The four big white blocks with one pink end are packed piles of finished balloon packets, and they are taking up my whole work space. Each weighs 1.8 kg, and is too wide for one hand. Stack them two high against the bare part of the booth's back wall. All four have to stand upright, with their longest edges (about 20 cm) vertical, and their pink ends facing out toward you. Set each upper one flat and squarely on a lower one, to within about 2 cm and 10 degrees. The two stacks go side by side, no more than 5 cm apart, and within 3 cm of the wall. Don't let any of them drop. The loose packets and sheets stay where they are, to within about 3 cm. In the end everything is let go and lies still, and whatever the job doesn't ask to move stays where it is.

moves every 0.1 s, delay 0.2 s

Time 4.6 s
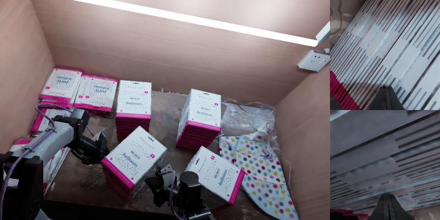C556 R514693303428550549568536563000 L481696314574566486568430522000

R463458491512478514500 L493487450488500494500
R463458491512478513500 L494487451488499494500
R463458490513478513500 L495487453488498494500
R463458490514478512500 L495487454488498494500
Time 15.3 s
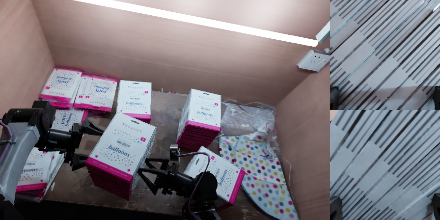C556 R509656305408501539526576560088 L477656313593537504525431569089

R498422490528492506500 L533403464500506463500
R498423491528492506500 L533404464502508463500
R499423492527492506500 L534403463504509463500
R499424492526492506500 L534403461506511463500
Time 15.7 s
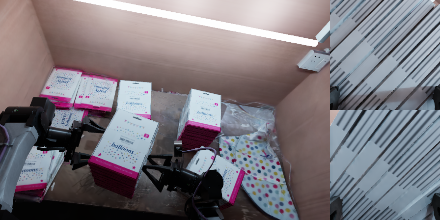C556 R511651306407497536521576561088 L479650312593536505523431569089

R499423493526493506500 L534402459507513464500
R499423493525493506500 L534401457509514464500
R498424494525494506500 L533401456511515465500
R497426495524495506500 L533403454512516465500
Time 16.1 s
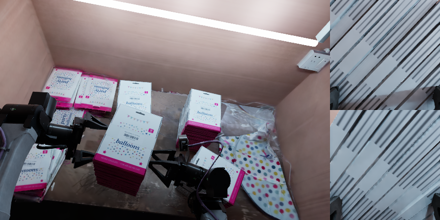C556 R513645307405494530515576563088 L482642312594533504521431569089

R496427496523496507500 L533405454512517467500
R496427497522497508500 L533407454513517468500
R494425499521497509500 L534406456514517469500
R493423500521497510500 L535406457515517471500
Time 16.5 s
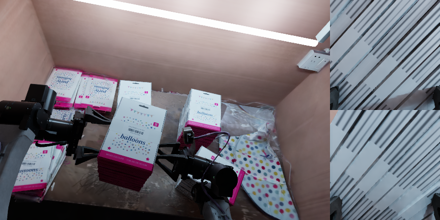C556 R516638309403492524510574566088 L484634312595532506520429568089

R488421501521496510500 L534403460516519472500
R482423500520494510500 L533403463516522475500
R475427500519493509500 L531404469516527476500
R468431499520491508500 L530405471518530478500
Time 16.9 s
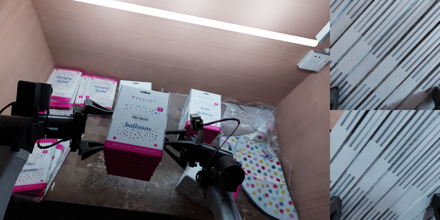C556 R519626317404488525508574567088 L486625316594527520506427569089

R462436497521489506500 L529410472519532478500
R456441494522487504500 L527415471520533479500
R451446492522484502500 L527421470519533479500
R447447491522482502500 L528424470520533479500
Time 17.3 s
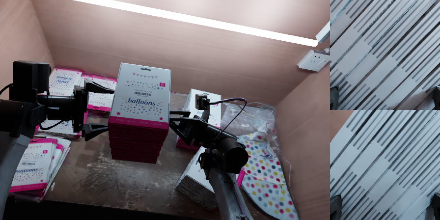C556 R519617329405482527506574567088 L487615327594525522503428570089

R446447489523481501500 L531428469521533479500
R445447486523480501500 L535429467522533480500
R445446481524480502500 L540430464523533481500
R443445478525480503500 L542430462525533481500
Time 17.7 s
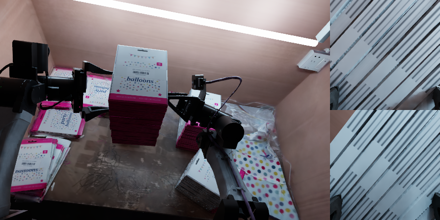C556 R517614342404483523502575566088 L484612338593525526499430571089

R441445475525481504500 L544432461526533482500
R438445473524481505500 L545433461526533484500
R435447473523481505500 L546434461526533485500
R432447473523481506500 L547436461526533486500
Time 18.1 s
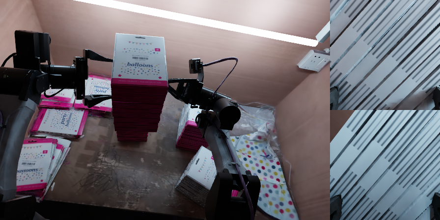C556 R516612352403485517500575566088 L484611347593522528495429571089

R428452474522482506500 L547441461526534486500
R426454475521483506500 L549443462525534487500
R424459478520484506500 L551448463525535487500
R421463480520485505500 L552452464524536486500
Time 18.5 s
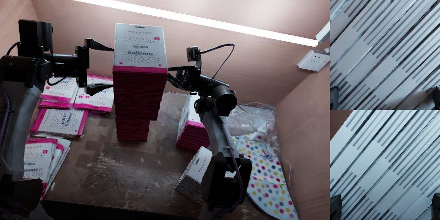C556 R515612362402486514499574568088 L483610357593522529495428570089

R419468479520486505500 L554455463524537485500
R419470477520487505500 L556456461524538485500
R418467471521488506500 L559453454524539484500
R417463465523488507500 L560447448525540483500
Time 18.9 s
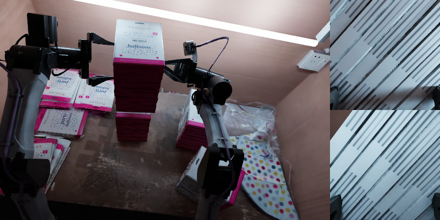C556 R514618372402488514500575566088 L482617367593523529495430571089

R417454456524487507500 L560439438526540482500
R417447450525486508500 L560432432527539481500
R417442447525486508500 L559428428527539481500
R418441447525486508500 L559426427527538481500
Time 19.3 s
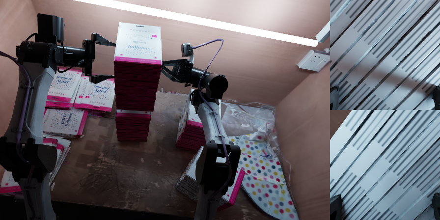C556 R514623377402490515502576565088 L482622373593525527497432573089

R418441447524486508500 L560426427527538481500
R418441447524486508500 L560427427526539481500
R419443447524486508500 L561428427526539481500
R419443447524486508500 L561429427526539481500
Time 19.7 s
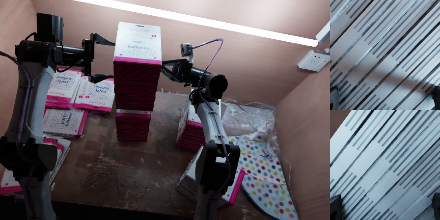C556 R514623377402490515502576565088 L481621372593525527498431572089

R419443447523486508500 L561429427525538480500
R419443447523486508500 L561429427525538480500
R420443447523486508500 L561429428525538480500
R420443447523486508500 L561430428525538480500
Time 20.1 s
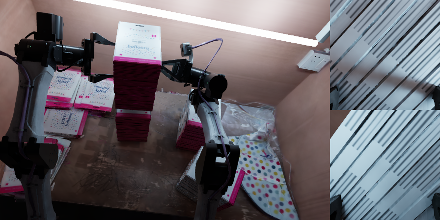C556 R514622377402490515502575566088 L481621372593526527498431572089

R420443448523486508500 L561429427526538480500
R420442447523486508500 L561428427526538481500
R420441446524486508500 L561426426526537481500
R420438445524487508500 L561424425527537481500
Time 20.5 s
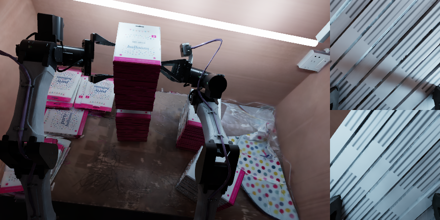C556 R513624377402490515502576565088 L481623373594524526498431573089

R420438445524487508500 L561424425527537482500
R421438445524487508500 L561424425527537482500
R421438445524486508500 L561424425527537482500
R421438445524486508500 L562424425527537481500
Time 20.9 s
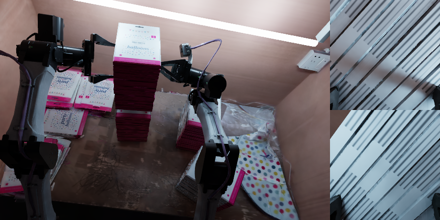C556 R513624377402490515502576565088 L481623373594524526498431573089

R421438445524487508500 L562425425526537481500
R420443445524487508500 L560429426526537481500
R419447445524487508500 L559432426527537481500
R418451445524487508500 L559435427527538481500
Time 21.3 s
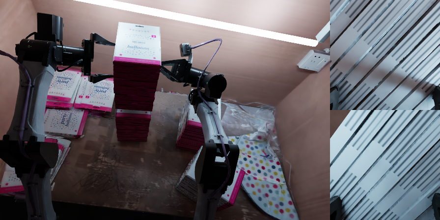C556 R513623377402490515502575566088 L481622373594524526498431572089

R418453446524487508500 L559437427526538480500
R419452445524487508500 L559435426526538480500
R419451445525488508500 L560435426527538479500
R420453445525488508500 L561436426527537479500
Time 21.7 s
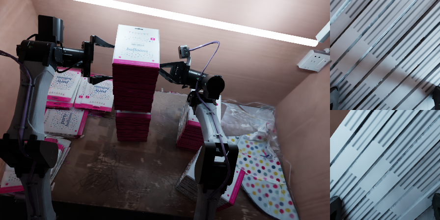C556 R512627377402490515502575566088 L480626374593526525500431572089

R420453446525488508500 L561437425527537478500
R422450447525488508500 L561434427527536478500
R424452449524488508500 L561434430526534479500
R430464459518488506500 L556447443520529483500
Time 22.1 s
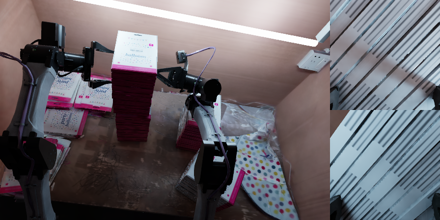C556 R512632377401491514503575566088 L480631373594526524501430572089

R436476467512489504500 L551459456514523486500
R448488478506491503500 L541474471509516491500
R460500489502493502500 L531489486504509496500
R473501497500496502500 L518496495502504499500
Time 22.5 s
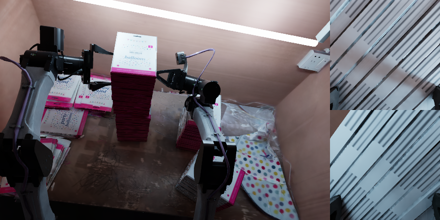C556 R512633376402490514502573568088 L479632373594523525498429570089

R486503505498499503500 L506502505501498502500
R498502509498501503500 L495503508501496503500
R510501512498503504500 L485504511501493504500
R515500512498503504500 L481503510502494505500
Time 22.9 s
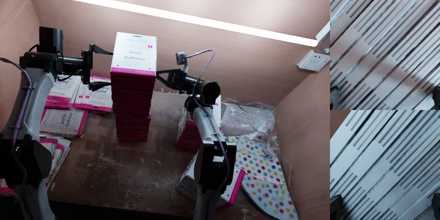C556 R512633377402490515502573568088 L479632373594523526498430571089

R519500511497503504500 L477501510503495504500
R522501509497503504500 L475499509505496504500
R523501507497502503500 L473498508506497504500
R515502506497502503500 L480498506507498503500
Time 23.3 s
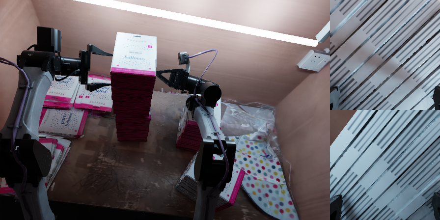C556 R516633378402488515502573568088 L475633373593525527497433574089

R508502505497501503500 L488498505507499502500
R502501505497501503500 L494498504507500502500
R501502507497501503500 L496497505507500502500
R501503508496501503500 L496497505507500502500
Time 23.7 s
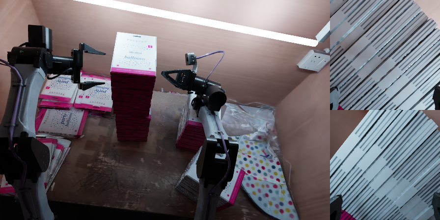C556 R520633378402488516503573569088 L471633373592527528497433574089

R501503508496501503500 L496496506507499501500
R501502508497501503500 L496496506507499501500
R501500506498501502500 L496497506505499501500
R501498504 L497497503503499501500
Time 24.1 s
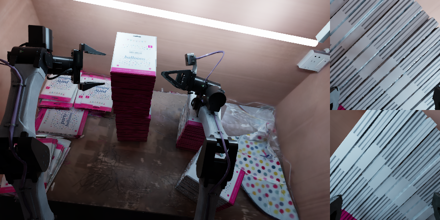C556 R520634378402488516502574567088 L471633374592527529497431572089

R501496502 L498498502
R500496502 L499498502
R500497501 L499498501
R500497500
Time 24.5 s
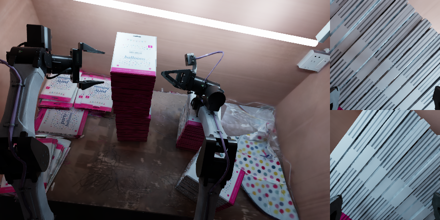C556 R520634379402487517502575566088 L470633374592526530497430571089

hold
L500502501
L500503501
L500503501
